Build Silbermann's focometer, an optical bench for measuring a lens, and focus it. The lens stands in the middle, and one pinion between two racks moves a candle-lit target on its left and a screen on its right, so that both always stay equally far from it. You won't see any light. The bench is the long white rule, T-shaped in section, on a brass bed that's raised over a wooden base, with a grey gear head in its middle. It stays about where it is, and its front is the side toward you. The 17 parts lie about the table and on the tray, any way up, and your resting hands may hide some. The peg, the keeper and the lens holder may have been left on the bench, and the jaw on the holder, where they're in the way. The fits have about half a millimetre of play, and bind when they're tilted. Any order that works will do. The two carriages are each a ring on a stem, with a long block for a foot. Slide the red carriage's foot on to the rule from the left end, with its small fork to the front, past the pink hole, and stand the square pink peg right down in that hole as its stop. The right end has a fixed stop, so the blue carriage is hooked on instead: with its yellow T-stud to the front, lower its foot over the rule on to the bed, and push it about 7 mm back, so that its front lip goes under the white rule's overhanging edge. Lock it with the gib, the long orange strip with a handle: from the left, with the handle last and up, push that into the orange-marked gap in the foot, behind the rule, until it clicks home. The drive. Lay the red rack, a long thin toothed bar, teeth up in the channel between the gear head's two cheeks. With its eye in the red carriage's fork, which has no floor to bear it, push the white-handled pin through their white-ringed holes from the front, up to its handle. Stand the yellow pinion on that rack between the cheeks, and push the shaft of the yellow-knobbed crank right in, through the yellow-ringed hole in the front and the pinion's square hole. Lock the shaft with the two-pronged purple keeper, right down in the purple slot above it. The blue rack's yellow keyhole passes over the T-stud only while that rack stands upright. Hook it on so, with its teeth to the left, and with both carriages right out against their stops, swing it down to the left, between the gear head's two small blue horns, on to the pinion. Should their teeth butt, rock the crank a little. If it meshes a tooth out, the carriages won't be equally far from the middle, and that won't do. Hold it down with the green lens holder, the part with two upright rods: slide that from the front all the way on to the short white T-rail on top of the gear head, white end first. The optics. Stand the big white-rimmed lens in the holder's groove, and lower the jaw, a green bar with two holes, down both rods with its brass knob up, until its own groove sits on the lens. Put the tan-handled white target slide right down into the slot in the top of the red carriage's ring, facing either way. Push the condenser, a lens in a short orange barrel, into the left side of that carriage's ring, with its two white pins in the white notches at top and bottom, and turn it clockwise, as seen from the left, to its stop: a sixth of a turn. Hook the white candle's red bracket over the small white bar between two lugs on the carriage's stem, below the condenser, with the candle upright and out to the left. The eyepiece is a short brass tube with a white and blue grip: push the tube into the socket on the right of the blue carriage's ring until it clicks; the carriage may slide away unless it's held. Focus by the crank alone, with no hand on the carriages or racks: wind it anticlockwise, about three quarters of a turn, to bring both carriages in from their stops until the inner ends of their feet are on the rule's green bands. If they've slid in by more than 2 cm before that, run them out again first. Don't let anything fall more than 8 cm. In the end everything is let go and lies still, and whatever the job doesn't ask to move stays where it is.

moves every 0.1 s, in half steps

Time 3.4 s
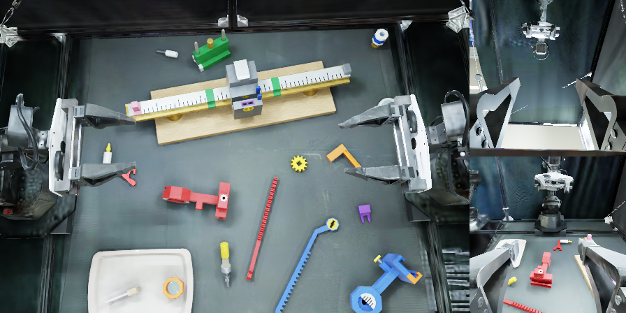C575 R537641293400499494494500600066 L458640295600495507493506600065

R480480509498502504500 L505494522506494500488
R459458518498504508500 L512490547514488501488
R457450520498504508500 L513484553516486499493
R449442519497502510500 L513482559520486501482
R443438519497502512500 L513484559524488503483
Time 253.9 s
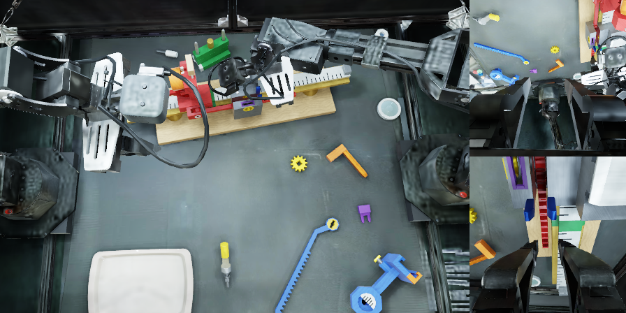C575 R522694343519598507482497598024 L468636298550587504505492600038

R506470502522502497506 L520524583513502515500
R510474507526502497510 L514524583511502515500
R512476509528502497510 L510524583509502514500
R511478511530502500506 L508524583507502516500
R508482506520500501500 L505512554505500510500
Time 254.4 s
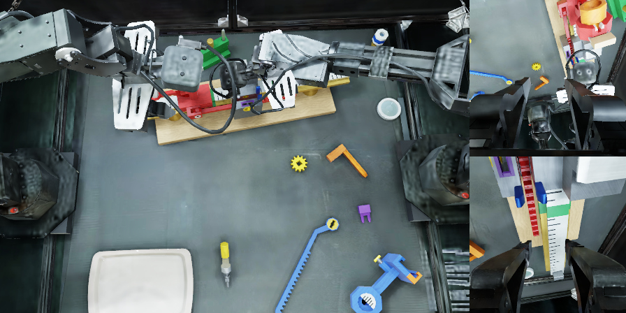C575 R524690345522595524484479596036 L471643316538592510510485598038

R506480506522500501510 L499512554503500510500
R505476510526502503510 L499516562503502510500
R503472510530500504506 L494522580503502512500
R502478504520498503500 L495512558504500508500
R502476504522498505510 L491514554502500508496
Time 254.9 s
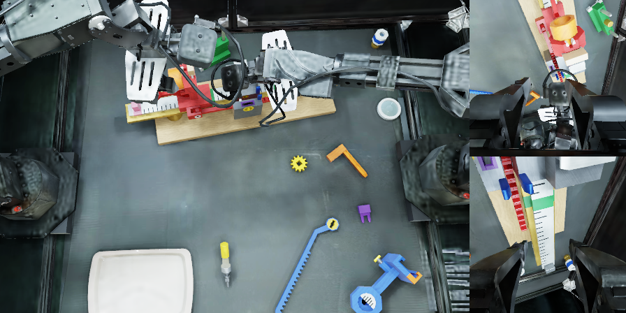C575 R525687348521589539485463592048 L471649328529595512514483598038

R502472508526500507510 L491516560501504510500
R499468510530498508505 L486522575501504512500
R498476504520498505500 L487510557502500508500
R498474504522498507508 L485510553500500506500
R496470506526498509508 L483516557500504508500
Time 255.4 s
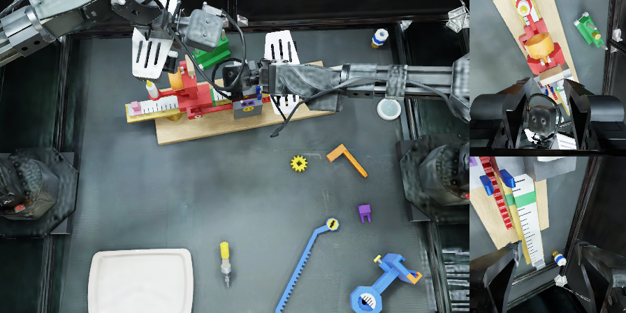C575 R525682350518582554487447584060 L469655340521597511519484597035

R494464506529496512505 L476524571497504512500
R494472504520496507500 L479512553498500508500
R494470502520494509500 L477512549498500506500
R494466504523496511500 L475514555498504506500
R490460501527494513500 L468522568495504510500
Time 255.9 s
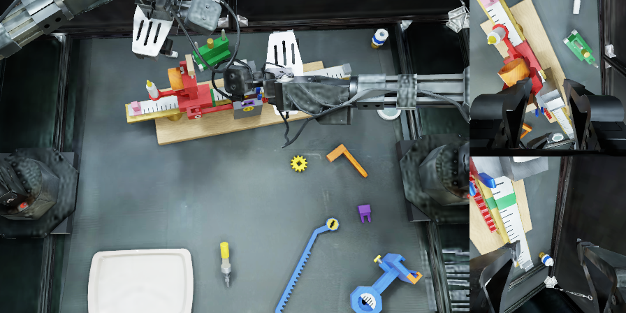C575 R523677351511573568489433574062 L465661353513599509524489596035

R490472497520494509500 L473512551498500506500
R490472497519494511500 L472512547498500506500
R488466499521494515500 L469516551496504506500
R486460497525492517500 L459522562494504508500
R488470495517492513500 L467510548
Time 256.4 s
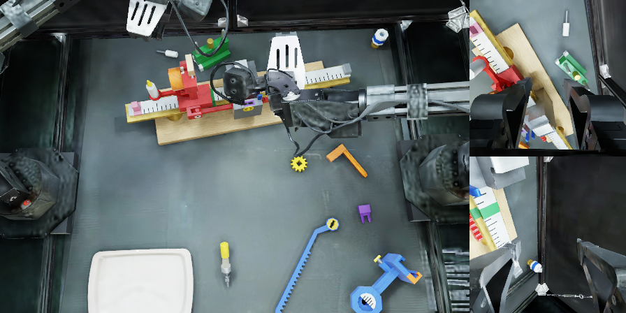C575 R521671351502563578493422563062 L458668365505600504528494596035

R484476493519490513500 L474516543498500502500
R480476493521490517500 L476528543496502502500
R478476491523488517500 L474534547496504504500
R473490487521486517500 L478544543
R471502484521484517500 L486552533498500500500
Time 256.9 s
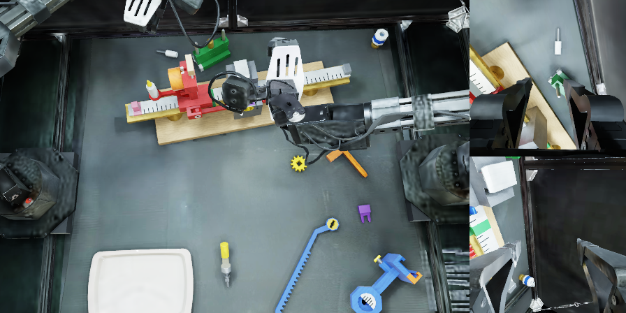C575 R516668350489550586498414551062 L453678374502600501530499595035

R467512482521484515500 L493562524498500502500
R465516476519480515500 L497570516
R465518472517478515500 L501570516
R463516470515476517500 L503572514
R460520458513472519500 L501572512
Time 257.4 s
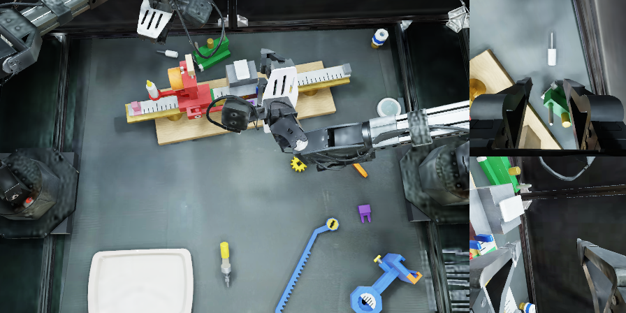C575 R509670345470537588505409540062 L455696378500600500530500595035

R458524450511468519500 L501572512500500496500
R466520456507474512500 L500550508
R469526448505472512500 L496534506
R467532440503466516500 L496524504
R474530451503472510500 L496512502
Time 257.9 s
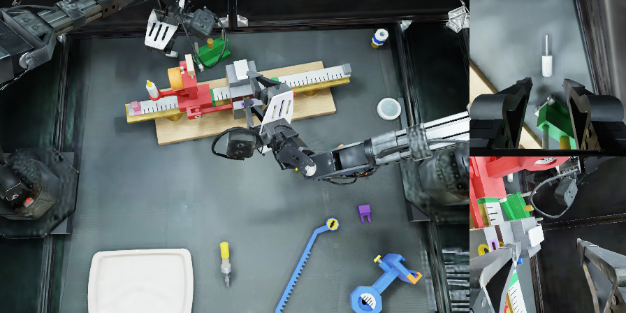C575 R501674335448529580509408539062 L456708379501600500531500595035

R477532443500472508500 L496500502
R479540437498470508500 L496490502
R483536441498472506500 L496488502
R487538437496470504500 L496486502
R489544431492468504500 L496486502
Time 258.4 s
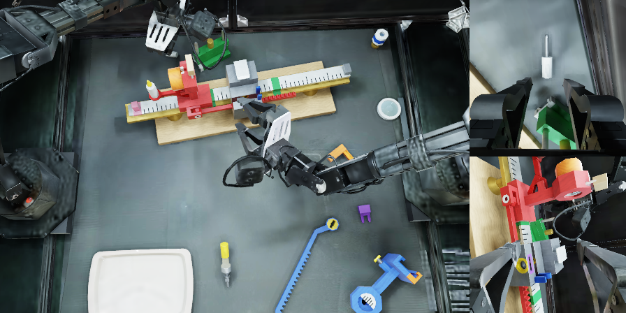C575 R497680323431528567507411544062 L456709379501600500531500595035

R493546436492470502500 L496486502
R497548432490470499500 L496486502
R504552428490470497500 L496486502
R506550430490472497500 L496486502
R509548436490474495500 L496486502
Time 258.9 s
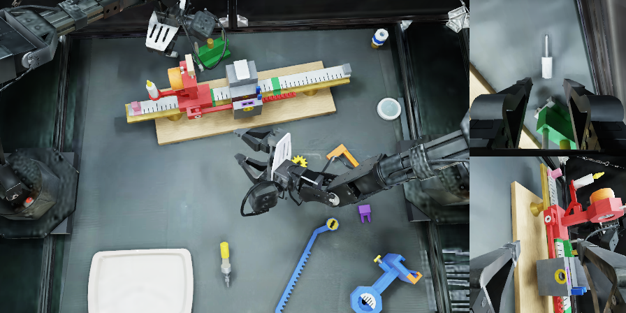C575 R496689309418532548498415552062 L456709379501600499531500595035

R511542448492480496500 L496486502
R512536459494484496500 L496486502
R510530464494486496500 L496486502
R510528470494488496500 L498486502
R509524480496492498500 L498488502
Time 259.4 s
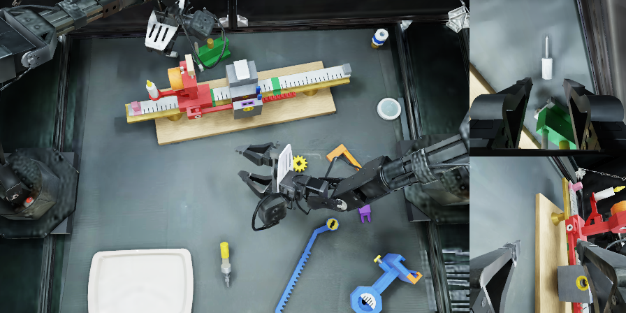C575 R497694302415535538491418556062 L455709380501600499530501595035

R509522482498494498500 L500488502
R509520480498494498500 L500488502
R509520480498494498500 L500488502
R509520480498494496500 L500488502
R509520484498494496500 L500488502
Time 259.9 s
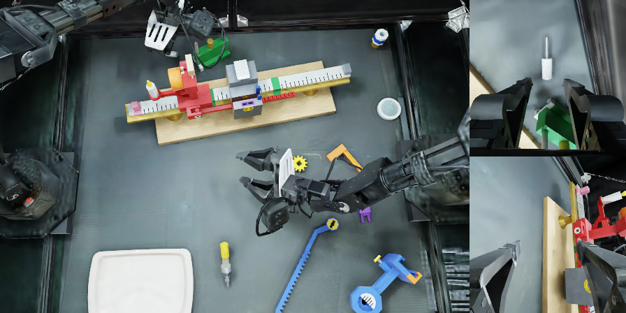C575 R497696299413537534488419557062 L455709380501600499530500595035

R507514490 L500488500
R506510492 L500492500
R506508494 L500496500
R506508498
R506508498
R506508496
R506508496
R506508498
R506508498
R506508496
R506508496
R506508498
R506508498
R506508496
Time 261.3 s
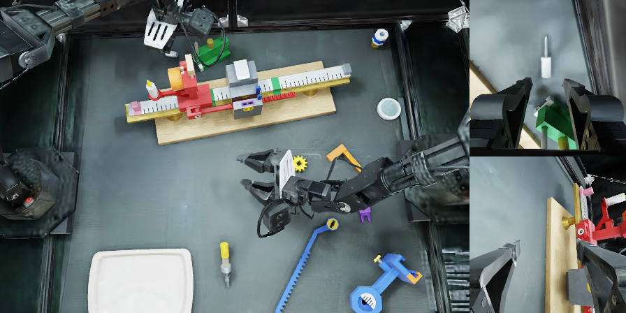C575 R498697298413538533486419557062 L455708380502600500530500595035

R504506496
R504504496
R502504498
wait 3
L500506496
L500510494502502500500
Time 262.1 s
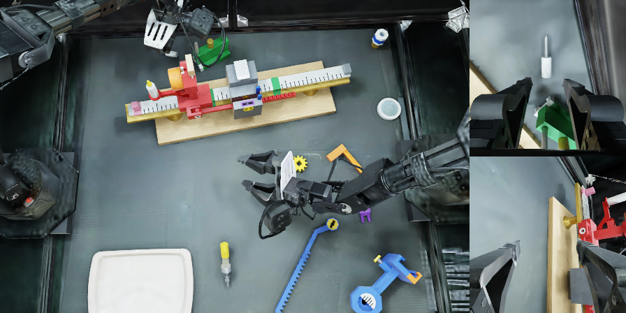C575 R498697298413538533486419557062 L455708380502600500530500595035

L500514492
L502512494
L504514496
L504516496
L502518496
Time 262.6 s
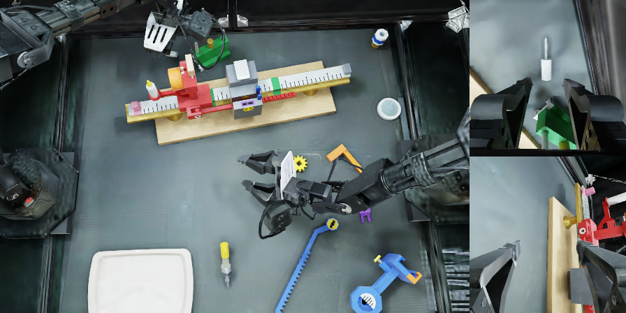C575 R498698298413538533486419557062 L455709380503600501530498595035

L502522496
L500526496
L500530494
L498532494
L498538494496502504500
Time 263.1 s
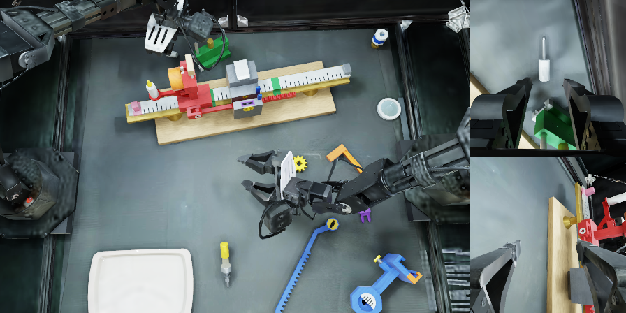C575 R498698298413538533486419557062 L455711380504600502530497595035

L498534494
L498536494
L498538494
L496534492
L496534492
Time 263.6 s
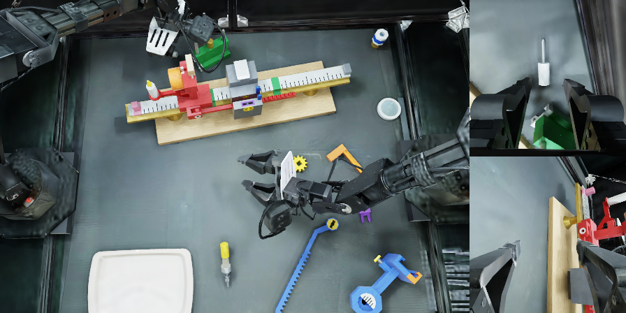C575 R498698298413538533486419557062 L456714380504600502531497595035

L498534494
L498534492
L496532492
L496528494
L498526494
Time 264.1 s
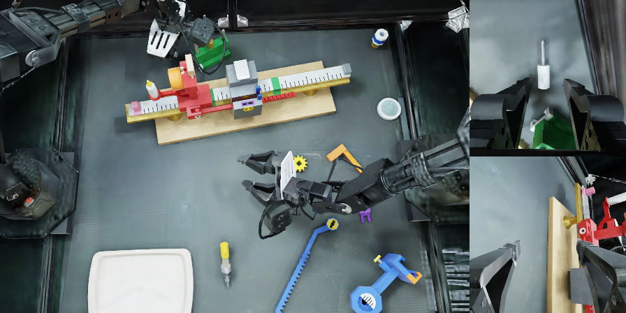C575 R498698298413538533486419557062 L456716380503600502531497595035

L496524494
L498522494
L498522494
L498522494
L498520494
L498520494
L498514496
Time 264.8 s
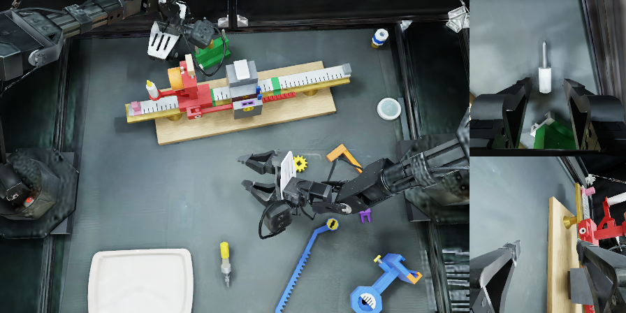C575 R498698298413538533486419557062 L455718380503600501531498595035

L500510496
L500506498
hold
hold
hold
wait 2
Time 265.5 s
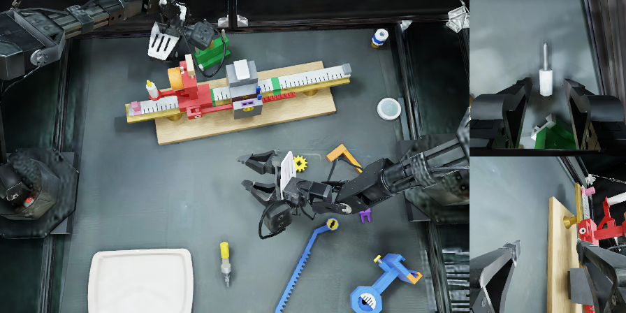C575 R498698298413538533486419557062 L455719380502600500531499595035

hold
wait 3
L500498500500500500465
L500500500500500500465
L500498500500500500480
L500500500500500500490
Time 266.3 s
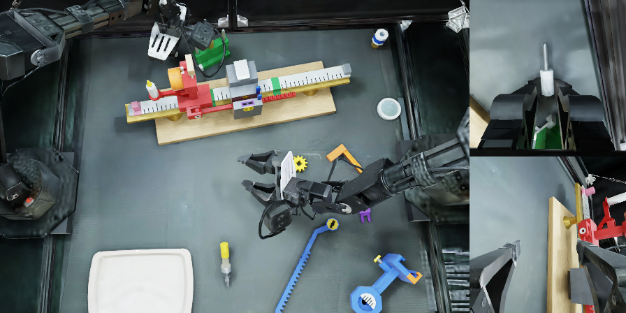C575 R498698298413538533486419557062 L455719380502600500531499595011

L500498500500500500490
L500498500500500500490
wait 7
L504468500502500498490
L508436498504502498490
L508416500
L508408504504500496490
L506440504
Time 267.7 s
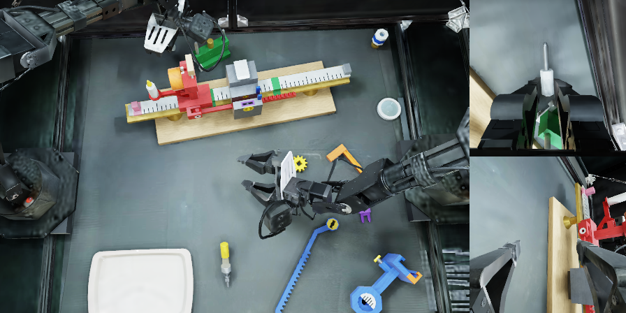C575 R498698298413538533486419557062 L455709379501600500532500595011

L502468506502498498490
L504484504
L504484506
L504486506
L504486504
L504486504
L502488504
L504486504
L504486504
L504486504
L502488504
L504486504
L502488504
L502490504
L502488504
L502488504
L504488502
L504488502
L502490504
L502488504
L502488504
L502490504
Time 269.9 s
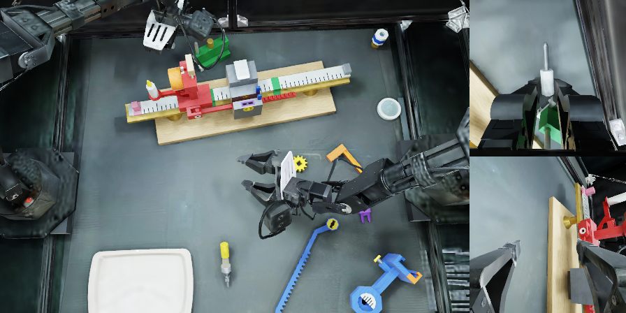C575 R498698298413538533486419557062 L455708379501600500532500595011

L504488502
L504490502
L502494502
L502496502
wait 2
L519462487502508500490
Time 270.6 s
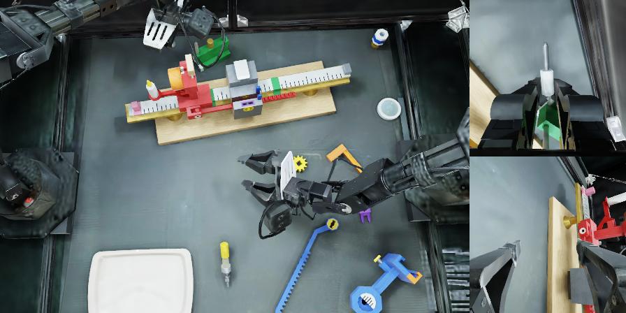C575 R498698298413538533486419557062 L455706380501600501532499595011

L537426474504516500490
L554400459504524500490
L557396449502528502490
L549392446502530504490
L543392444502528504490
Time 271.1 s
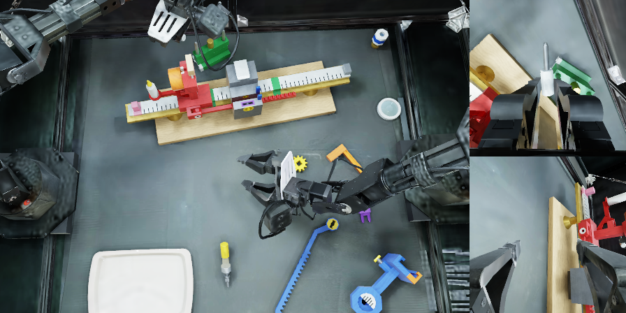C575 R498698298413538533486419557062 L465685371500600502547498588011

L535390440502528504490
L531390434502528504490
L524390431504528502490
L520392427504528502490
L512394425502526504490
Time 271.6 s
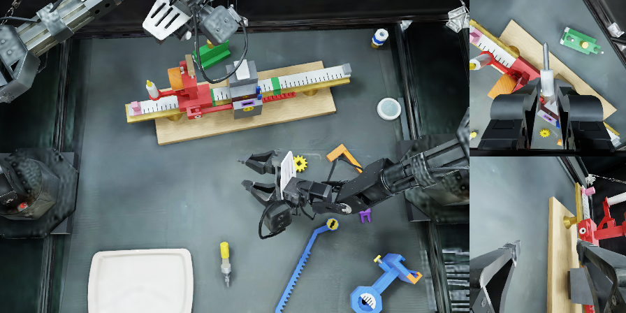C575 R498698298413538533486419557062 L471661356498600505564497577011

L508398422502526504490
L508424422502528504490
L512450421502530504490
L513476443502524504490
L517506443502524504490
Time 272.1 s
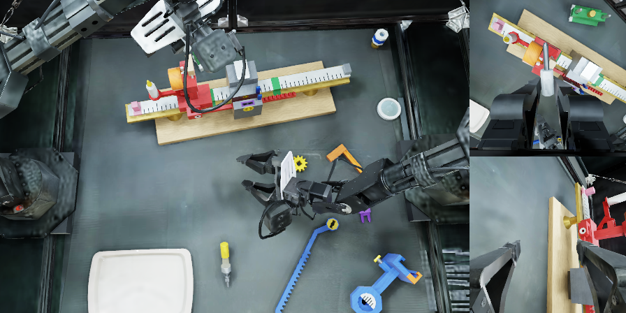C575 R498698298413538533486419557062 L473647341497600507578498563011

L519528443502526504490
L521540439502528506490
L523546435502532506490
L523550433504532506490
L521552435504530506490
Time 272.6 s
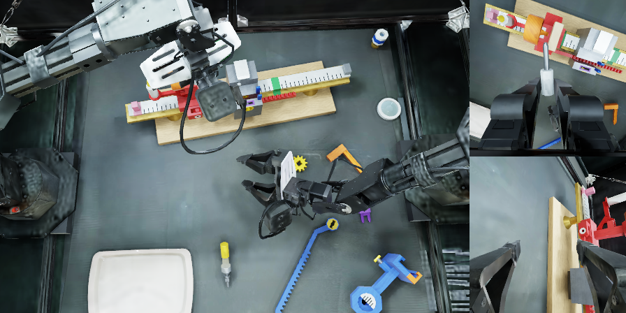C575 R498698298413538533486419557062 L478653328498599510589497545011

L517554433504532504490
L513558433502532504490
L511554436502530504490
L509566446504526506490
L504576454504522506490
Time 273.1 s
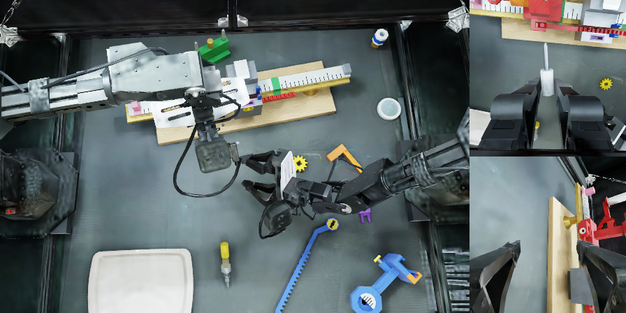C575 R498698298413538533486419557062 L482664315499599513597497525011

L502574462502518506490
L499580476502514506490
L497588486500508506490
L494598492500506508490
L494582494500504508490
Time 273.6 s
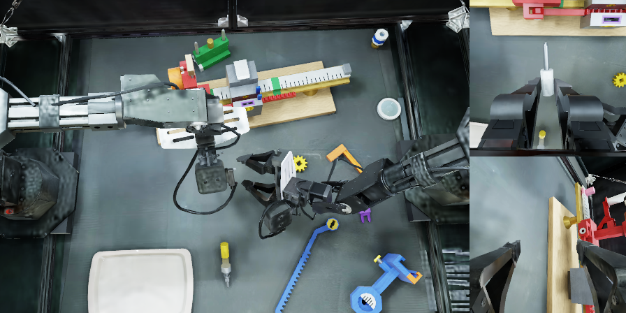C575 R498698298413538533486419557062 L482678311500599514598497518011

L490588495500502508490
L484596499500500508490
L482600501500500508490
L482582501500500508490
L482572503500500508490
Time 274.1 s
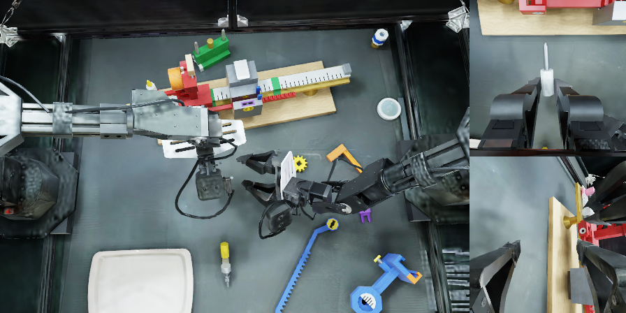C575 R498698298413538533486419557062 L481691311500599515598497518011

L480566507500500506490
L478562509498500506490
L479556511498498508490
L481544511500498508490
L481536513500498508490
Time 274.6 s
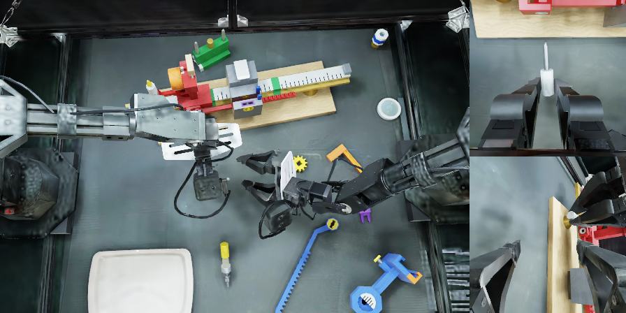C575 R498698298413538533486419557062 L480698312501599515598497517011

L483530515500500508490
L483528521500500506490
L483526519498500508490
L483524515498500508490
L483522513498500506490
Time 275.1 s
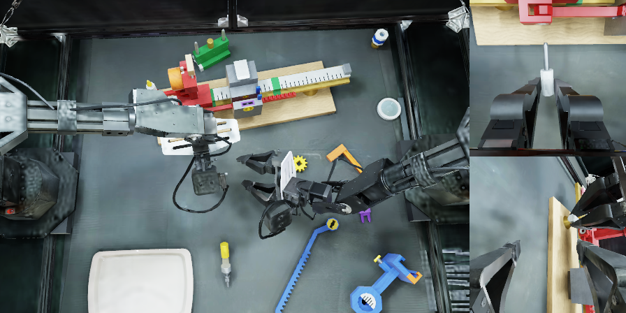C575 R498698298413538533486419557062 L479699315501599515598497517011

L486522507500500506490
L488518503
L490516501
L490516499
L490516501
L490516499
L490516501
L490516499
L490516501
L490516499
L490516499
L490516499
L490518501
L490516499
L490516499
L490516501
L490516499
L492516502
L492516502
L490516499
L490516501
L492516502
L492516502
L490514501
L490516501
L492516502
L490516501
L490518501498500506490
L490518503496500506490
L490516503496500506490
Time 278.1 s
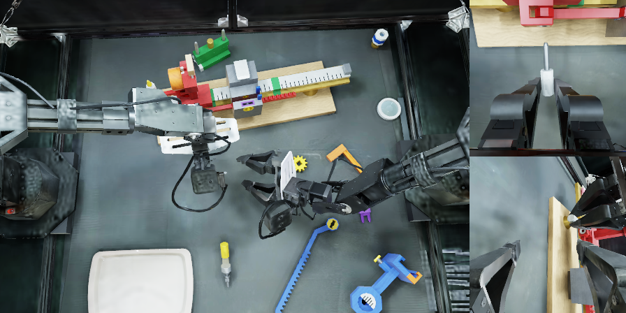C575 R498698298413538533486419557062 L478699315501599514599497517011

L492514504
L492514502
L494514502
L494514504
L494514504
L494514502
L494514502
L496514502
L496514502
L496512504
L496510504
L496510504
L496510504
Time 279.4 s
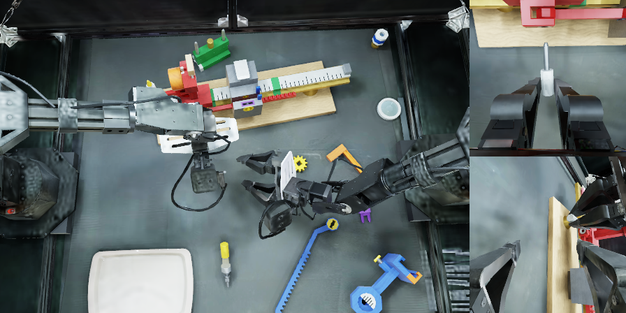C575 R498698298413538533486419557062 L478700315500599513599498517011

L496510504
L496508502
L498506500
hold
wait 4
R513494525510500503500
